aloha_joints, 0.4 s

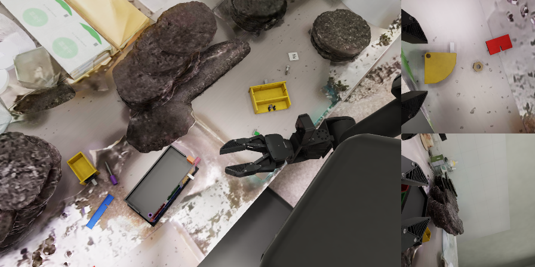R joints -4 -53 80 -82 -46 -67 12, 257 -103 207, 56 82 9, 81 -53 -25, 49. L joints -81 94 -143 -118 63 19 12, 161 396 46, 23 -13 -96, -47 -88 0, 74. Camera 178 68 946, 22 -23 -95, -72 -69 0
[-1.406, 1.646, -2.492, -2.055, 1.103, 0.324, 0.206, 0.69, -0.072, -0.931, 1.404, -1.436, -0.808, -1.167, 0.217, 0.45]

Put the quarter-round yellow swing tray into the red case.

[-1.370, 1.523, -2.545, -1.969, 1.159, 0.210, 0.242, 0.64, -0.072, -0.931, 1.404, -1.436, -0.808, -1.167, 0.217, 0.46]
